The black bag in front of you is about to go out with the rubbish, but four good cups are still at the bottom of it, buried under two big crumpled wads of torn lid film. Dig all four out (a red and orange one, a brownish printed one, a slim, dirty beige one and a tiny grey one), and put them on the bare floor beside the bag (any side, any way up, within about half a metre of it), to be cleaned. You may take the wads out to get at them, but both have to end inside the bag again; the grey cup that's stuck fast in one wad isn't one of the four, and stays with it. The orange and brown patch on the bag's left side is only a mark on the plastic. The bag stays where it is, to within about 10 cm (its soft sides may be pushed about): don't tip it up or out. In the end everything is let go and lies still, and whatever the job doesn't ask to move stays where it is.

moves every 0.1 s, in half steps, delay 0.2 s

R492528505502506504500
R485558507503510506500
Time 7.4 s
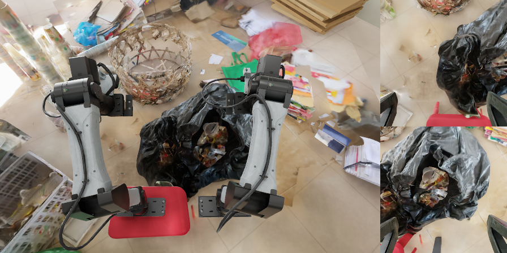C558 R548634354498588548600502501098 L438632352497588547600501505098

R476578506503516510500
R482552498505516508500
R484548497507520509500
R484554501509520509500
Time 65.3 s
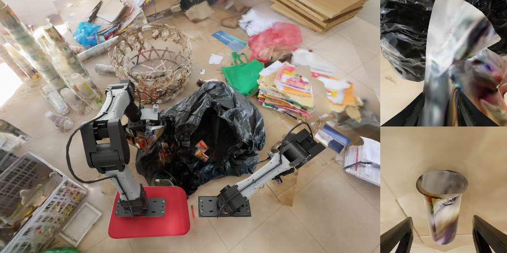C558 R624758330500598482593507536066 L448687365517599502511500401036

R433388518506494499500
R418422522506494503500
R408440523507494505500
R431456518507496505500
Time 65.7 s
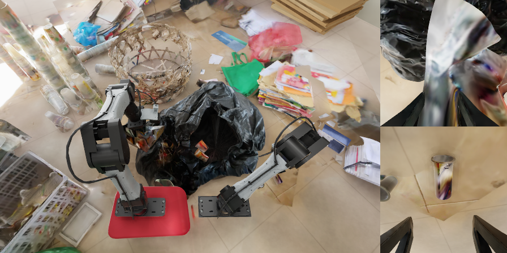C558 R620737332503599484593503538066 L448687365517599502511500401036

R431454518508498503500
R425452517510498503500
R409446520511496505500
R434454522510496503500
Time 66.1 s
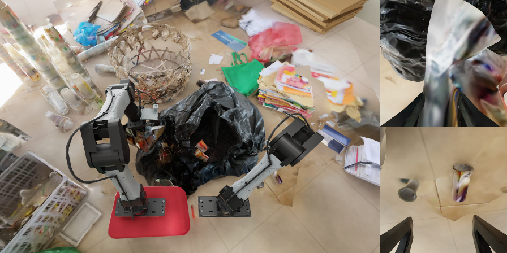C558 R609732334501599485592505539066 L448687365517599502511500401036

R434456520510498503500
R421458515509498505500
R405452515509496507500
R427458517509496505500
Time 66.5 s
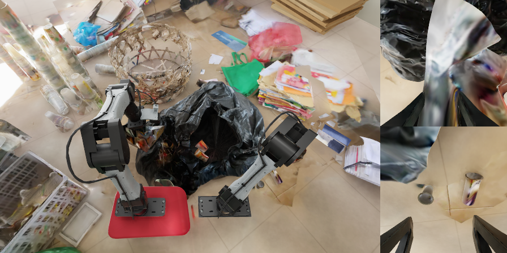C558 R599727336500599488591505541066 L448687365517599502511500401036

R429462517509498505500
R419464513509498507500
R403460515509496509500
R425466513509498507500
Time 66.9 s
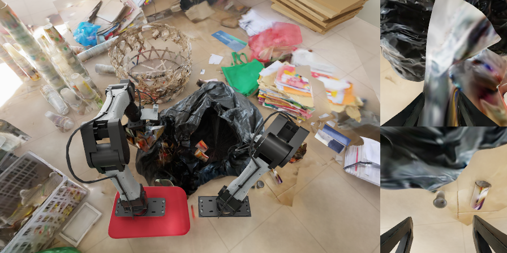C558 R587721338497599490590507544066 L448687365517599502511500401036

R425472517509500507500
R415478518509500509500
R400478521509496511500
R423480515507498509500
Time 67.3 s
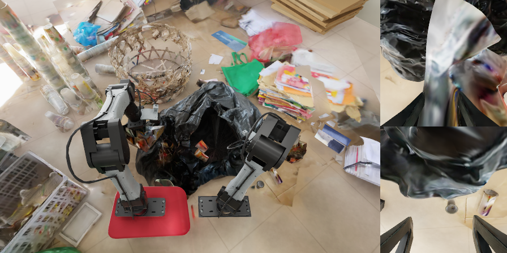C558 R577718342495600492589508546066 L448687365517599502511500401036

R425486517507500509500
R417490520507498511500
R402492525509496513500
R425490519509498511500
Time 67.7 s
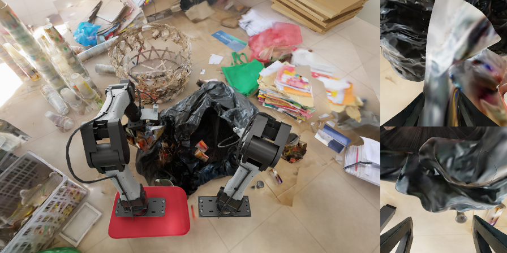C558 R566718346492599494587510548066 L448687365517599502511500401036

R428494521509500511500
R424496529511498511500
R407500535511496513500
R428500521507498511500
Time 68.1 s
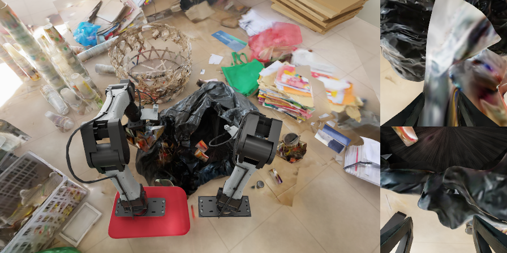C558 R557718349488599496586512550066 L448687365517599502511500401036

R427508517503500512500
R424518521503498514500
R408524527503496516500
R429516519503498514500
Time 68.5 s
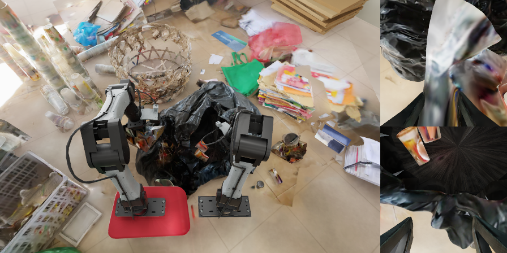C558 R546719355485599500584513553066 L448687365517599502511500401036

R443528517503498514500
R449546519505496514500
R445560513503492514500
R452542502501492512500
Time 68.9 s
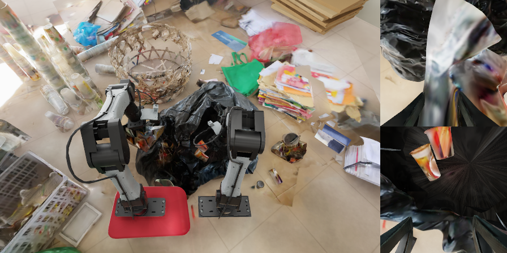C558 R536726359480598502582515555066 L448687365517599502511500401036

R461536496499494510500
R471534495499496510500
R473538492499494510500
R475532490499494510500
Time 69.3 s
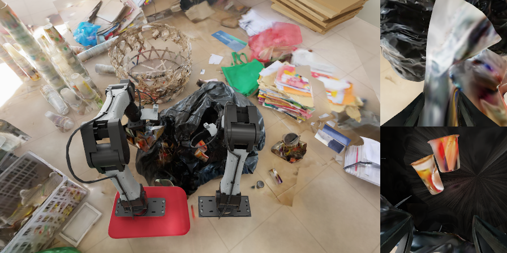C558 R533733361478597502581517557066 L448687365517599502511500401036

R475524492501494508500
R477520492501494508500
R477518490499494508500
R479516488499494506500
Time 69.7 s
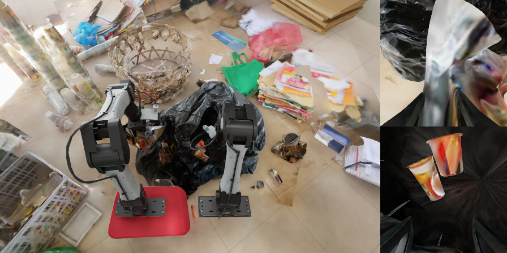C558 R531739361475597502580519557066 L448687365517599501511500401036

R479516490501492506500
R477514494501492506500
R479510490501492506500
R479504492501494506500
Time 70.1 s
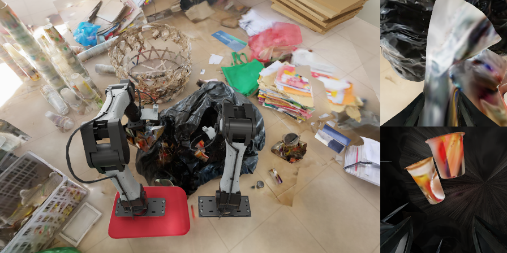C558 R531742361475597502580520557066 L448687365517599501511500401036

R482498496503494506500
R483498493501494506500
R483498492501494506500
R483498493501494506500
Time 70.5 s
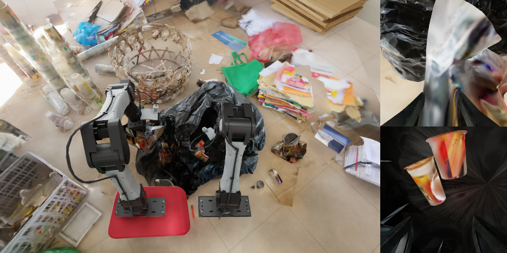C558 R531743361474597502580520557066 L448687365517599501511500401036

R485498493500494504500
R489500491
R495500492
R497500494
